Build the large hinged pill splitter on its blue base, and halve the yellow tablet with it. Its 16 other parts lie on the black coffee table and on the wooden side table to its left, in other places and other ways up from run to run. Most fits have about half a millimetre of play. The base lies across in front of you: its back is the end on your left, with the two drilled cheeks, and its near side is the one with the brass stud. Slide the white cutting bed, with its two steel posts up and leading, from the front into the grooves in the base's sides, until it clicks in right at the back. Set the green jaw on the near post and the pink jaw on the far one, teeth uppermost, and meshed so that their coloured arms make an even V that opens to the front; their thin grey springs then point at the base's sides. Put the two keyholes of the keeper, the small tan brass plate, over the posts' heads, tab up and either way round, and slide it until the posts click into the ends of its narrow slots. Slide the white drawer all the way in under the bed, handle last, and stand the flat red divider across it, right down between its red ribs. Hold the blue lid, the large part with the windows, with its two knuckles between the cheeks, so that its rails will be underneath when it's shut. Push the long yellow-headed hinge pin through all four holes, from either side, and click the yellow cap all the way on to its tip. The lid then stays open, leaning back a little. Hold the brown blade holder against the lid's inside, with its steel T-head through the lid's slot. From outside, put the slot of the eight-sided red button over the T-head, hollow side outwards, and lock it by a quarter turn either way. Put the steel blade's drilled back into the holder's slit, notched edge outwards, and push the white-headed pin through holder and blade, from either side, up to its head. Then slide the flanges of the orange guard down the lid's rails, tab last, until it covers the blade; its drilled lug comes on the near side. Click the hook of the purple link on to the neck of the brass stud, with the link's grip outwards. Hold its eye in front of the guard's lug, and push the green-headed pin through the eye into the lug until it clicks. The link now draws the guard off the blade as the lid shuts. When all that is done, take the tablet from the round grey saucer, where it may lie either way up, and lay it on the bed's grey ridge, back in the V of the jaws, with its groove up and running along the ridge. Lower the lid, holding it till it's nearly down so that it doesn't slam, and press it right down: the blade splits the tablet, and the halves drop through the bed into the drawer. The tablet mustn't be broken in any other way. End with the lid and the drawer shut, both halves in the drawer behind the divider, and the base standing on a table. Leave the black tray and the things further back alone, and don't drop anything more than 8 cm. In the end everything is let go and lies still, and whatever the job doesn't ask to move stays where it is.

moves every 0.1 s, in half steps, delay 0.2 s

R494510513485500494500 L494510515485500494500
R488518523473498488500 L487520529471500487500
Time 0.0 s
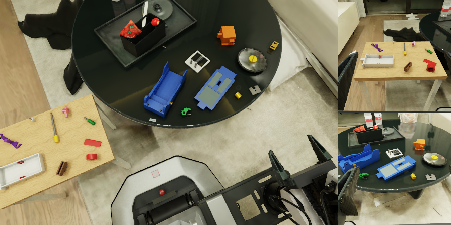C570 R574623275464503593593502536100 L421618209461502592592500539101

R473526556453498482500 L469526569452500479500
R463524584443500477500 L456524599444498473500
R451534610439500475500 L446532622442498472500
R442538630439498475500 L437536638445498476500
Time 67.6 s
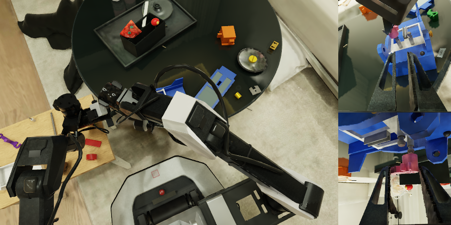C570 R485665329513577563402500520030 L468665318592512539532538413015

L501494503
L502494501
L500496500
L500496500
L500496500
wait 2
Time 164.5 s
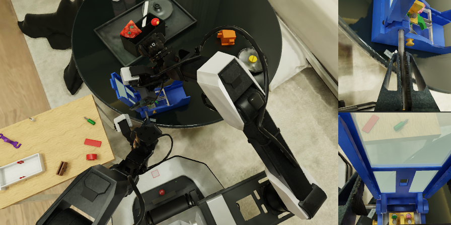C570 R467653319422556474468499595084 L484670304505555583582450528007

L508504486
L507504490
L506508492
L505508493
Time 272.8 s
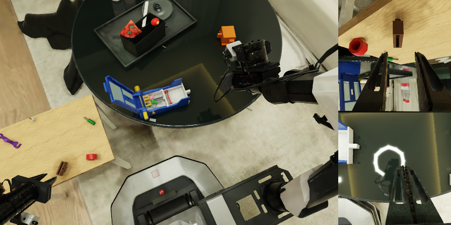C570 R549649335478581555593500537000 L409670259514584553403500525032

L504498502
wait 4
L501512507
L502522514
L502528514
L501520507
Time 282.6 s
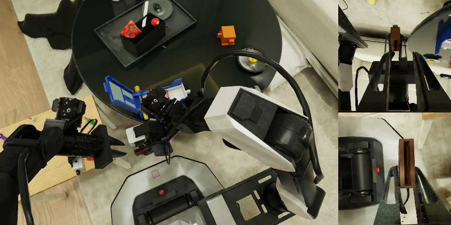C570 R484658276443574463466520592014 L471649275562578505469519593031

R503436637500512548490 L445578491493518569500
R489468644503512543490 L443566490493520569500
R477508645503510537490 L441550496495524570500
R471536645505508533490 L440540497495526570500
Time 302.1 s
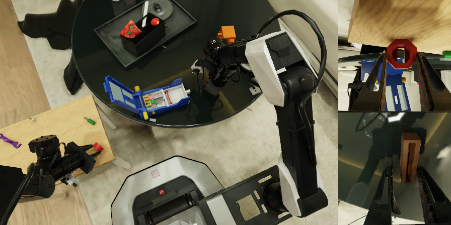C570 R544681339496600503559500581025 L439681282540575552420500561034

hold
R498498504
R498498505
R498498504
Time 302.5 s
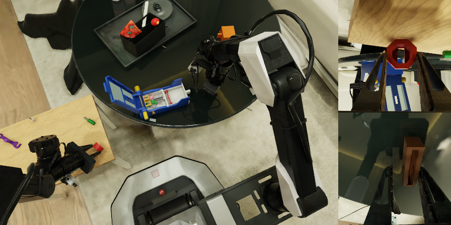C570 R544681339501600500558500581025 L439681282540575552420500561034

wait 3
R505498504
R509496509
R509494509
R507498505
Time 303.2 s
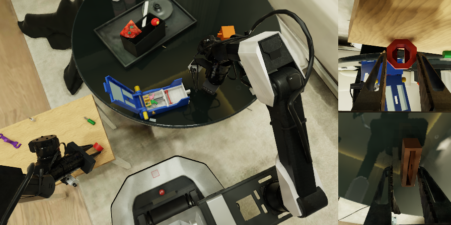C570 R544681340501600500558499581025 L439681282540575552420500561034

hold
hold
hold
R502500501500500500480
R502500501500500500480
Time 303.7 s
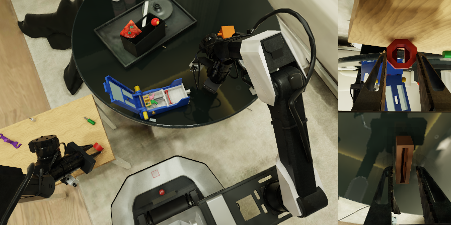C570 R545680341501600500559499581025 L439681282540575552420500561034

R500500500500500500490
R500500500500500500491
R500500500500500500491
hold
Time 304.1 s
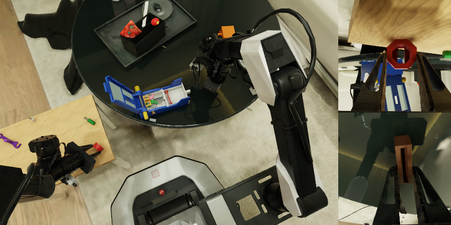C570 R545680341501600500559499581015 L439681282540575552420500561034

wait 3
R499484502 L500486500
R500470504502500501490 L500472500
R480446500504496511490 L516454527506516492490
R461424494507494518490 L532438560513530486490
R433408488511490533490 L546434599519544478490
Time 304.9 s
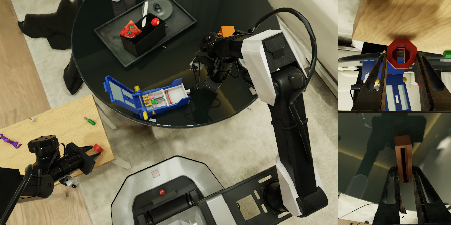C570 R545678340500600499558501581015 L440679282543576550422503562034

R414404482511484544490 L557436619523554473490
R401410476513478550490 L561446630523556473490
R396416478514478552490 L557456617518552475490
R435450484509486530490 L544466587513540480490
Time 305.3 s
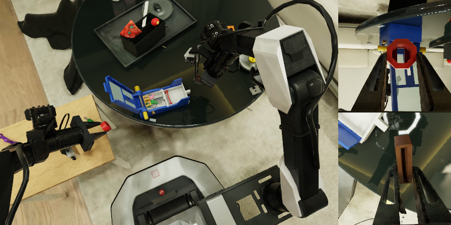C570 R531662338475597503551510586015 L450665299568560541446503584034

R433458483510482533490 L541476564511528485490
R403452477510472551490 L542490547509518491490
R387466469510466557490 L528502526505508498490
R381482467511462555490 L512502508
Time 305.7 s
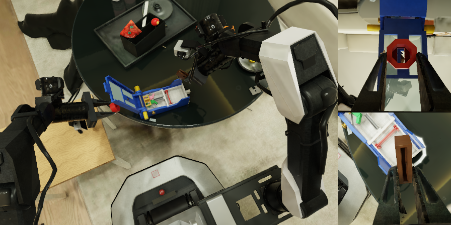C570 R514651335447584504534517592015 L457660313582550529466501594034

R388508461509458554490
R394530457510456552490
R409560453506458546490
R418576448506460542490
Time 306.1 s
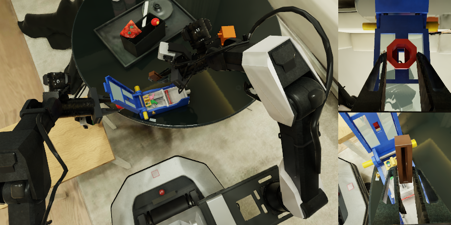C570 R491646329417555491500515599015 L461660315583549527469500595034

R446572463501478522490
R468560479498492504490
R487528490
R492502499
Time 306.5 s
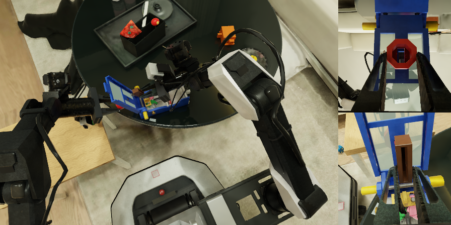C570 R477658322410535474476509597015 L460660315583549527469500595034

R497496501
R497496501
R498496499
hold
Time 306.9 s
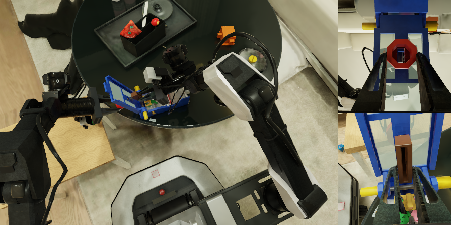C570 R476660321410535473475509596015 L460660315583549527469500595034

hold
R498498499501500503490
R496496500503500503490
hold
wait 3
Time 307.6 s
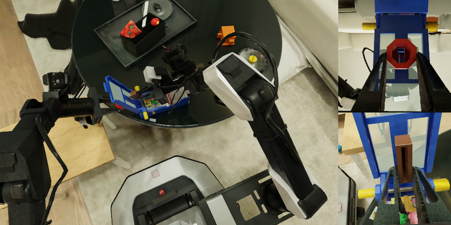C570 R475659322410534474475507597015 L460660315583549527469500595034

R499500497
R497500497
hold
hold
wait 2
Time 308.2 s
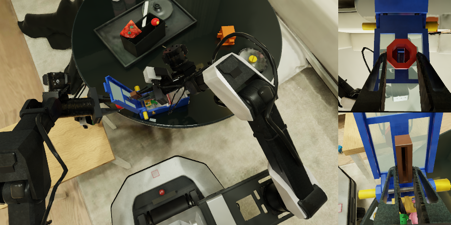C570 R475659321410534474475508597015 L460660315583549527469500595034

R496500498503498499490
R492500499
R489498500
R489500500
R492502499
R492504499
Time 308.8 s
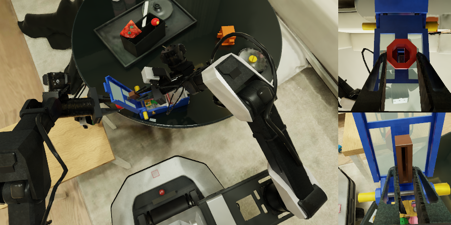C570 R474658321410534474474506596015 L460660315583549527469500595034

R493504497
R493504497
R495504498
R495504496
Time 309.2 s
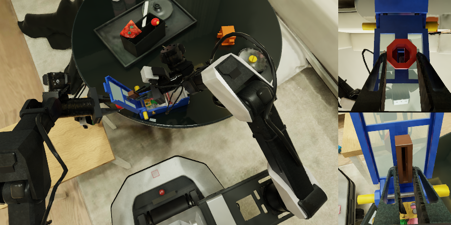C570 R473658321410534474475506597015 L460660315583549527469500595034

R495506496
R493504495
R495504496
R500500500
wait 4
R504500502
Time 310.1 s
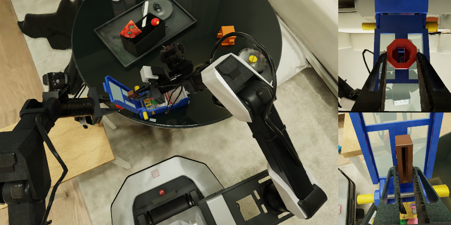C570 R473658321410535474475507596014 L460660315583549527469500595034

R507498503501502498490
R511498505502502496490
R513498506
R511500505
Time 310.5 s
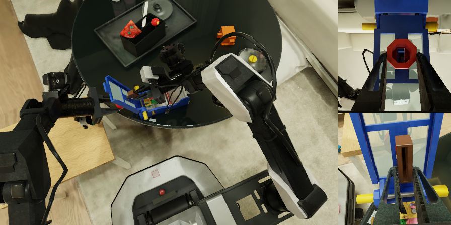C570 R473658321410535474474506596014 L460660315583549527469500595034

R508498506
R507496505
R507496505
R507496505
R505498504
R505500502
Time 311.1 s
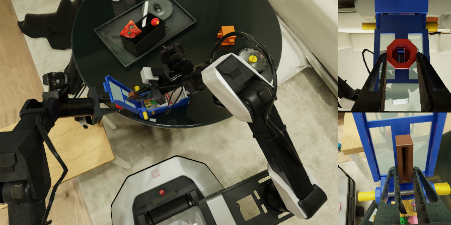C570 R474659321410536474474506596014 L460660315583549527469500595034

hold
hold
hold
hold
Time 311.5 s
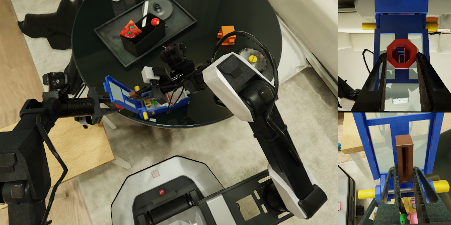C570 R475659321410536474475506597014 L460660315583549527469500595034

R501500498500498500490
R504500495
R503500497
hold
hold
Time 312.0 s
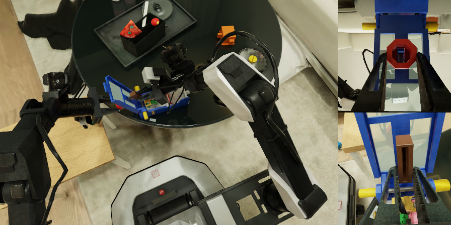C570 R475659321411537474474506596014 L460660315583549527469500595034

hold
R495502496497496501490
R491506496497494501490
R486508496
R488510497
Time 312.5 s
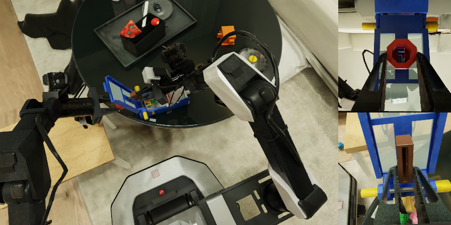C570 R475658321411536472473507596014 L460660315583549527469500595034

R488510497
R487506499
R488506497
R492504499
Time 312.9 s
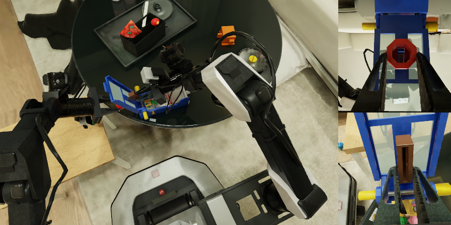C570 R474659321411536471472507596014 L460660315583549527469500595034

R495502498
R495502498
R496502500
R496502498
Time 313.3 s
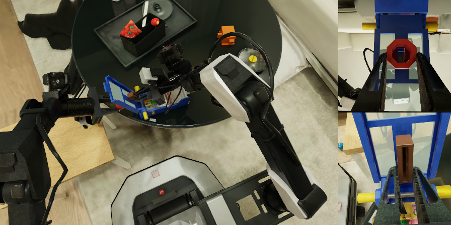C570 R473660320411535471472507596014 L460660315583549527469500595034

R496502498
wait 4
R496504498
R493508495499502497490
R496510494
R493504495
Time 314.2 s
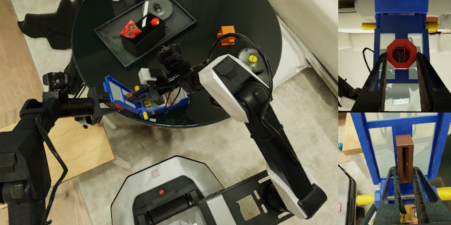C570 R472660320411536472472507596014 L460660315583549527469500595034

R490502498502500501490
R493502497
hold
hold
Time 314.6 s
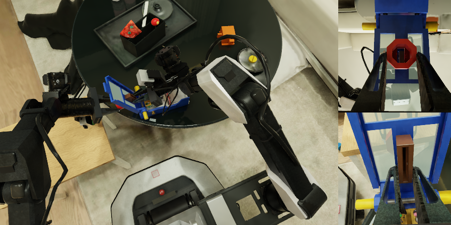C570 R471661320411536472473507596014 L460660315583549527469500595034

hold
hold
hold
hold
L503498503
